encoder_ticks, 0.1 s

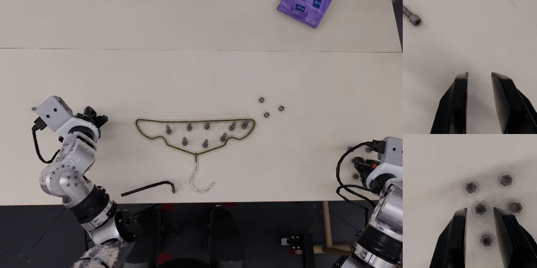R joints -26 -45 -18 15 3 70 39, 325 -364 44, 58 -3 -82, -7 -100 -1, 25. L joints -32 0 47 -19 -42 76 45, 332 283 62, 67 30 -68, 66 -66 35, 22. Camera 151 24 719, 26 -1 -97, 15 -99 5
1754,1541,1841,2220,2079,2842,2497,25,1684,2048,2582,1834,1569,2917,2562,22

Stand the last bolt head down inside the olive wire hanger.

1754,1541,1841,2220,2079,2842,2497,25,1587,2050,2651,1915,1616,2874,2657,23
